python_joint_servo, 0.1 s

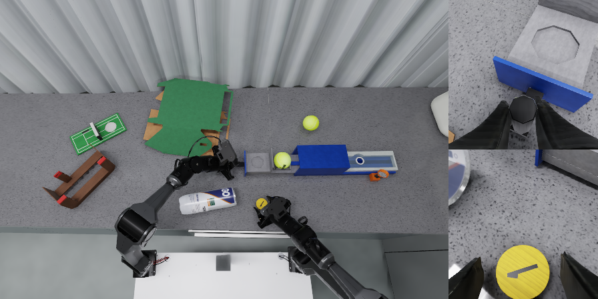R joints 37 44 -16 6 17 -3, 191 -164 23, 59 43 -68, 59 -81 0, 62. L joints -36 106 -79 -48 32 64, 357 -59 64, 31 -67 -67, -91 -41 0, 20. Camera -1 -4 1056, 38 -1 -92, -3 -100 0
right.servo_j([0.641, 0.769, -0.281, 0.097, 0.295, -0.054])
right.gripper.move(0.062)
left.servo_j([-0.622, 1.852, -1.379, -0.834, 0.559, 1.108])
left.gripper.move(0.020)

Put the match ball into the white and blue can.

right.servo_j([0.565, 0.760, -0.468, 0.066, 0.547, -0.171])
right.gripper.move(0.068)
left.gripper.move(0.000)
